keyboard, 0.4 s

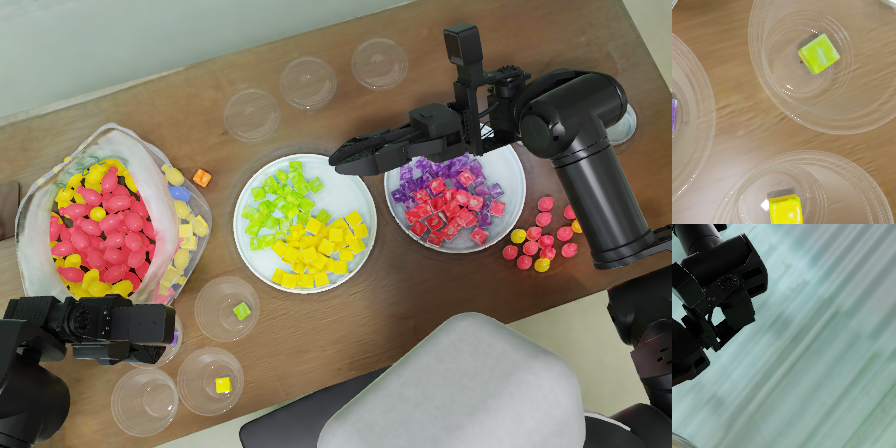R 6 853 285, -93 -9 -35, -29 77 57, 27. L -263 1037 75, 31 95 -1, -2 0 -100, 26. Camera 1105, 0 97 23, 100 0 0

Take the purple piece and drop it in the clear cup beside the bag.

R> x1 L> a1 r4 x1
